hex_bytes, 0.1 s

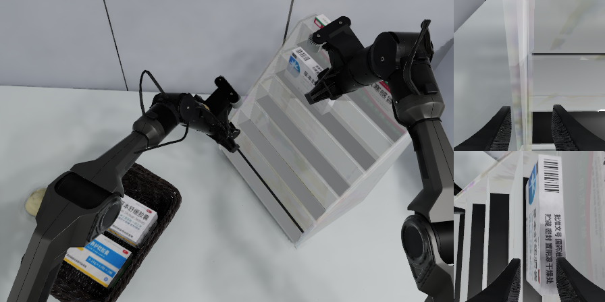R 216 605 509, -18 86 48, 82 -13 56, 29. L 41 817 537, 52 79 32, 55 -2 -84, 32. Camera 897, 3 86 50, 100 -4 0

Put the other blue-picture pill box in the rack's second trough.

7C778A78E7F18147FFB487D7807778800800800ACC
